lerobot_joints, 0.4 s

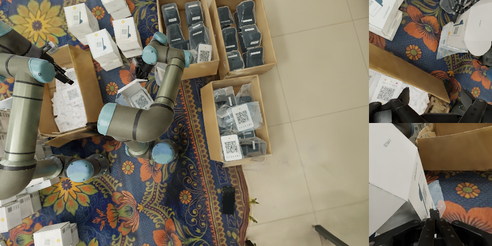R joints 66 -74 101 -74 -65 43, 437 -153 157, -40 65 -65, 92 32 -24, 2. L joints 69 -87 81 -74 -104 -142, 457 126 364, -27 -16 -95, -80 -52 31, 88. Camera 68 -365 1240, 7 -1 -100, -21 -98 0
{"right_j1.pos": 66.1, "right_j2.pos": -73.6, "right_j3.pos": 101.5, "right_j4.pos": -74.1, "right_j5.pos": -64.8, "right_j6.pos": 43.2, "right_grip.pos": 2, "left_j1.pos": 68.8, "left_j2.pos": -86.6, "left_j3.pos": 81.0, "left_j4.pos": -73.7, "left_j5.pos": -104.1, "left_j6.pos": -142.2, "left_grip.pos": 100}

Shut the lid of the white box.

{"right_j1.pos": 66.3, "right_j2.pos": -78.2, "right_j3.pos": 105.6, "right_j4.pos": -76.7, "right_j5.pos": -68.6, "right_j6.pos": 55.1, "right_grip.pos": 2, "left_j1.pos": 68.8, "left_j2.pos": -86.6, "left_j3.pos": 81.0, "left_j4.pos": -73.7, "left_j5.pos": -104.1, "left_j6.pos": -142.2, "left_grip.pos": 100}
